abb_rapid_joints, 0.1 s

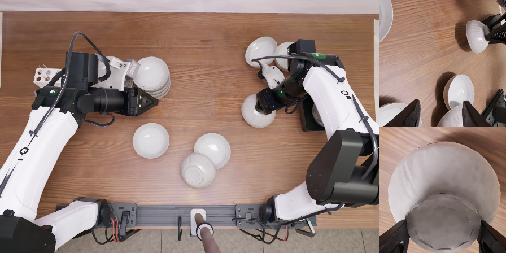R joints -6 103 76 -63 -10 -27, 329 -247 98, 2 18 -98, 38 -91 -16, 56. L joints -5 80 60 -43 46 -2, 298 99 200, 24 -75 -62, -34 -66 67, 37. Camera 59 -4 785, 28 -1 -96, 1 -100 1
T_ROB_R: MoveAbsJ [-5.7,102.8,76.4,-63.2,-10.1,-26.9], vmax, fine, tool0;
T_ROB_R: g_MoveTo 56.2;
T_ROB_L: MoveAbsJ [-4.8,80.1,60.2,-43.5,46.2,-2.4], vmax, fine, tool0;
T_ROB_L: g_MoveTo 37.0;

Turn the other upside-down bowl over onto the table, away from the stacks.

T_ROB_R: MoveAbsJ [-5.8,97.2,74.4,-65.0,-25.7,-25.4], vmax, fine, tool0;
T_ROB_R: g_MoveTo 16.2;
T_ROB_L: g_MoveTo 37.6;
